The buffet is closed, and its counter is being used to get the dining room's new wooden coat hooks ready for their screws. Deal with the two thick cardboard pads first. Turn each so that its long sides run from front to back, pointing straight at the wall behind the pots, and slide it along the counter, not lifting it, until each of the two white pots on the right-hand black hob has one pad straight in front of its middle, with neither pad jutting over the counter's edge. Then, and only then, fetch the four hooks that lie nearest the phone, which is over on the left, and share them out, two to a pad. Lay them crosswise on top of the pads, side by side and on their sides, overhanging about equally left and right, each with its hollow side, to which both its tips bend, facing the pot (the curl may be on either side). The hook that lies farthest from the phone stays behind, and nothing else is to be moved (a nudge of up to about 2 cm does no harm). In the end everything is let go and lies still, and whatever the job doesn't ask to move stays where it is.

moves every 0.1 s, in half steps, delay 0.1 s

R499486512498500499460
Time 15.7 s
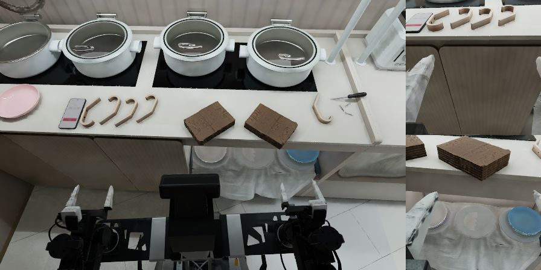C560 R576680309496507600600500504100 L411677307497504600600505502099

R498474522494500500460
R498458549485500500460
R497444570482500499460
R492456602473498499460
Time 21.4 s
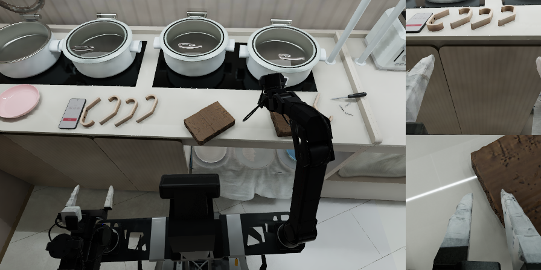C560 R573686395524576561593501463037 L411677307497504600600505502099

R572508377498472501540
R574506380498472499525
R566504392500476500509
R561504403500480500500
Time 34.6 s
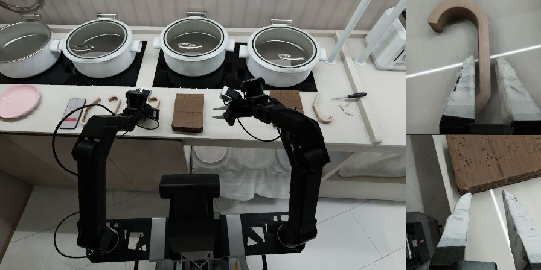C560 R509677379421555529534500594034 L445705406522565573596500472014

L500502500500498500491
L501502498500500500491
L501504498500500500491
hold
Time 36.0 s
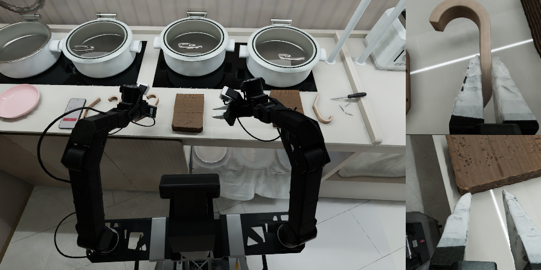C560 R509677379421555529534500594034 L446691400527567570594499465009

L591470459502554499491
L598492462501558498491
L595502465500556500491
L597506465500556500491
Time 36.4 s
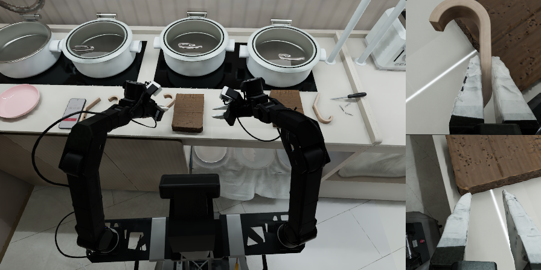C560 R509677379421555529534500594034 L464684391552565556573500432009

L597506465500556500491
L588506469498550499491
L579506473498544499491
L557504481498532499491
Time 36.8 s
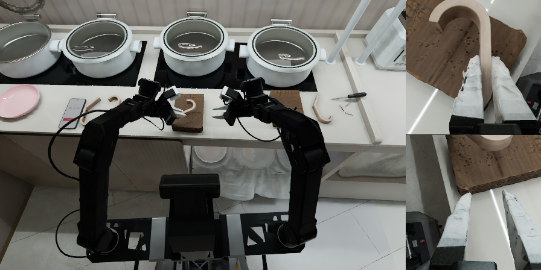C560 R509677379421555529534500594034 L482685384568565533543500410009

L543506487498524499491
L523504494500512500491
L509502498
hold
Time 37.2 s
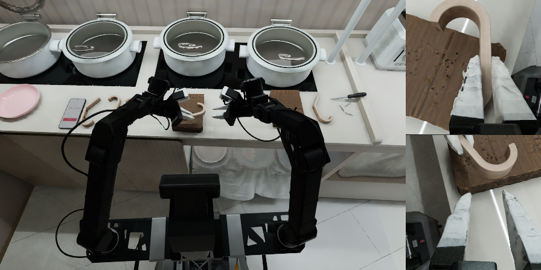C560 R509677379421555529534500594034 L489686381572565523530500405009

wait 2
L510512503
L517526505
L520538504
L514546502
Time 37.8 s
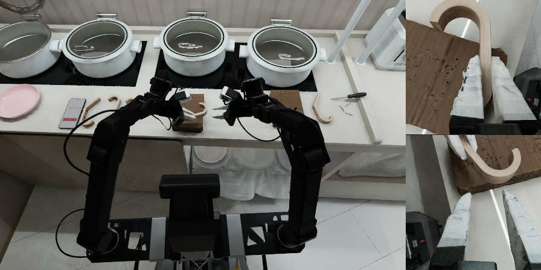C560 R509677379421555529534500594034 L491687382573564523529501404009

L508540502
L506534502
L502520501498500499525
L501510498498500499525
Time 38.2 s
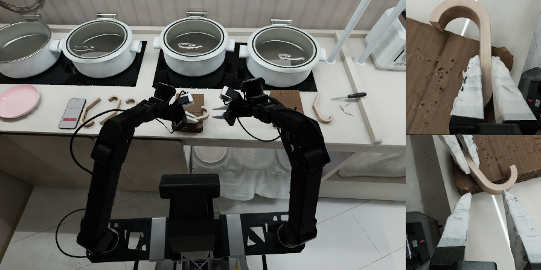C560 R509677379421555529534500594034 L493694382573565523529500404012

L500502500500500500519
hold
hold
hold
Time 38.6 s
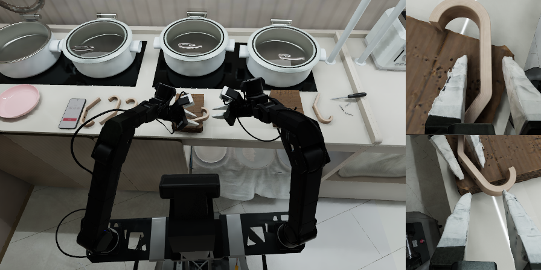C560 R509677379421555529534500594034 L493695382573565523529500404033

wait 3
L496482499
L492464498
R483502501 L463442498502498499500
R466504503 L437426496505496497500
R435506502 L395442510505484497500
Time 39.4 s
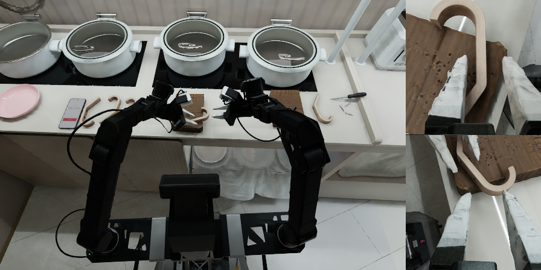C560 R509677379422555529535500594034 L489690381572566521529499404033

R410508501 L372468518503478497500
R398508502 L359490520503476497500
R399510503 L359496520503476497500
R420506502 L362496519503476497500
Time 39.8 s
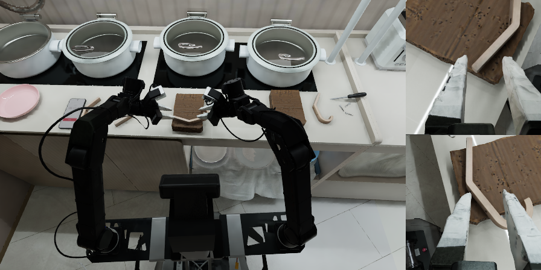C560 R493679380422555529536500593034 L465685385570564532542500409033

R442504500 L361492521505476495500
R470500502 L361494521504476495500
R487500501 L361496521503476497500
L361496521503476497500
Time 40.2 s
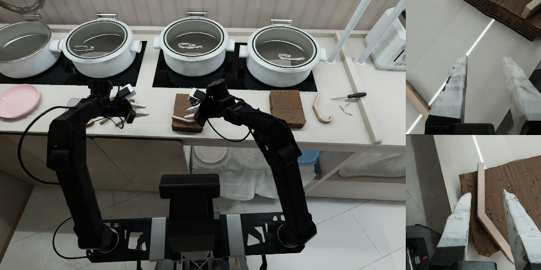C560 R483680380421555528534500594034 L438684389566561545555501417033

L361498521501476496500
L360500523503476497500
L360504523501476496500
L359506522501476496500
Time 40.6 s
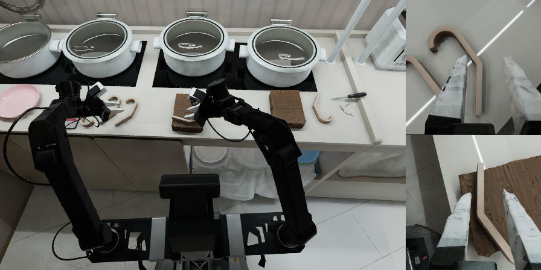C560 R483680380421555529534500594034 L412683392559558556568502426033

L358506524503476497500
L359506522501478496500
L360506523501478496500
L375516531501478496500
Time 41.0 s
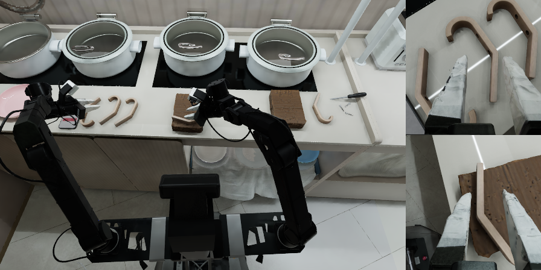C560 R483680380421555529534500594034 L385683397551556565578501437033

L392528536501482496500
L437538538501490496500
L471544535
L494530521
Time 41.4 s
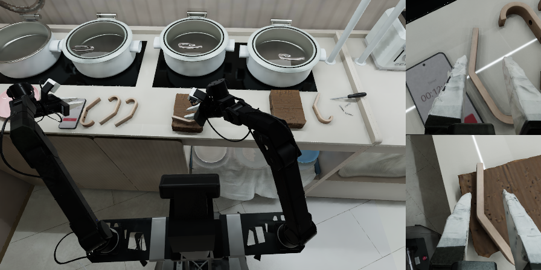C560 R483680380421555529534500594034 L367686403545554571584501446033

L500514508
hold
hold
hold
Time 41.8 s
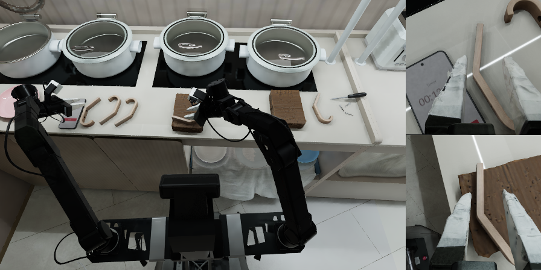C560 R483680380421555529534500594034 L367690405546554570584500446033

L501496502
hold
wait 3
R489514503 L505514510
R477528506 L512526522
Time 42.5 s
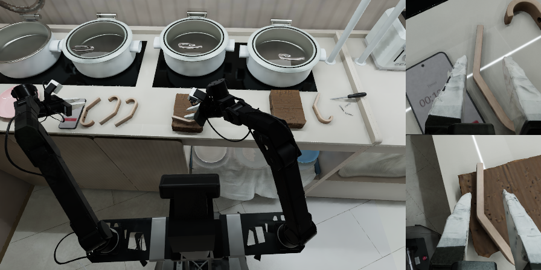C560 R482680380421555529535500594034 L367689405545554571584500446033

R464548510 L521544535
R454558508 L524566538
R465554505 L519570528
R479548502 L510562515496498499500
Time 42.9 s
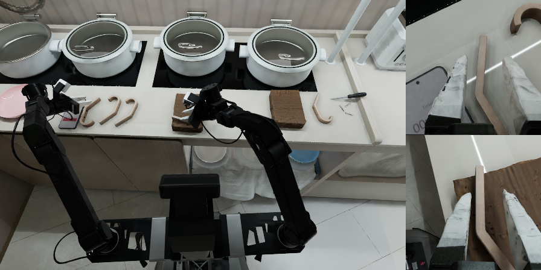C560 R476689383422555529535500594034 L371696412545553572584501446033

R489536503 L504550507
R494534500 L503542503
R497524497500498500466 L502526501498500499466
R499512496498498499466 L501516498498500499466
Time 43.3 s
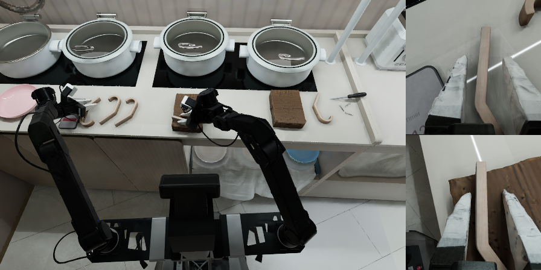C560 R474695384421554530535500594027 L372703414545553572584501447026

R499500498500498500481 L499506498500500500480
R499500498500498500490 L499506498500500500491
R499502498500498500491 L499506498498500499491
R499504498498498499491 L499506498498500499491
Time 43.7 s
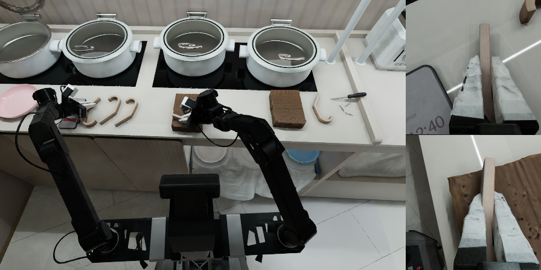C560 R474695384421554530535499594011 L372704414545553572584501446009

R499504496 L499506498
R501506496 L499506498
R501504496 L499508498
R499502498 L498508499
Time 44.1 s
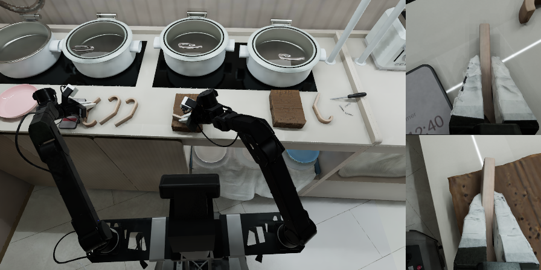C560 R474695384421554529535500594010 L372704414545554571584500446009

R505484495 L497488497
R512466493 L496472493
R542446498500502500491 L494438476
R567426505505504504491 L493414459501498502491
R610446521505510504491 L534414454503486503491
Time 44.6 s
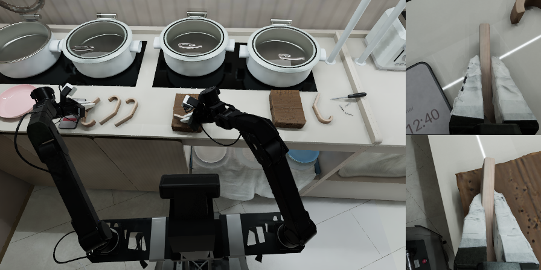C560 R478690382421555528534501594010 L372700411546555570584498446009

R635480530502514501491 L582432455505476504491
R646506533499516498491 L632462454502472501491
R645508531499514498491 L654474455502468501491
R643500530500514500491 L665474454504466501491
